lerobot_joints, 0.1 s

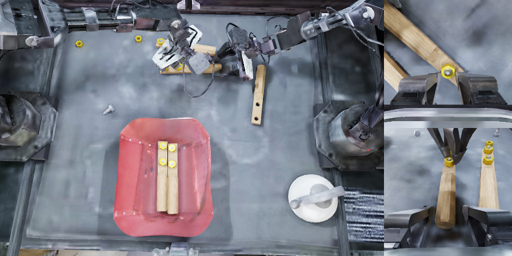R joints -51 23 40 105 47 -148, 214 -89 21, -10 84 -53, 99 10 -2, 40. L joints 25 32 -8 -1 63 70, 208 26 36, 0 -4 -100, -71 70 -3, 18. Camera -246 -27 831, 30 1 -95, 3 -100 0
{"right_j1.pos": -51.0, "right_j2.pos": 23.0, "right_j3.pos": 40.2, "right_j4.pos": 104.6, "right_j5.pos": 47.3, "right_j6.pos": -148.4, "right_grip.pos": 64, "left_j1.pos": 25.5, "left_j2.pos": 32.4, "left_j3.pos": -7.8, "left_j4.pos": -1.4, "left_j5.pos": 62.8, "left_j6.pos": 69.6, "left_grip.pos": 29}

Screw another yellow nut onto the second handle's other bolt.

{"right_j1.pos": -51.0, "right_j2.pos": 23.0, "right_j3.pos": 40.2, "right_j4.pos": 104.6, "right_j5.pos": 47.3, "right_j6.pos": -148.4, "right_grip.pos": 63, "left_j1.pos": 25.7, "left_j2.pos": 33.4, "left_j3.pos": -7.6, "left_j4.pos": -2.6, "left_j5.pos": 63.7, "left_j6.pos": 99.8, "left_grip.pos": 0}
